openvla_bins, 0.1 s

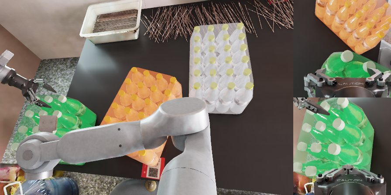R -348 174 692, -31 15 94, 95 7 30, 0. L -410 10 770, 65 50 57, 17 64 -75, 101. Camera 858, -21 -45 -87

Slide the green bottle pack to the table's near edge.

132 127 125 128 128 128 0 129 120 126 129 129 127 251
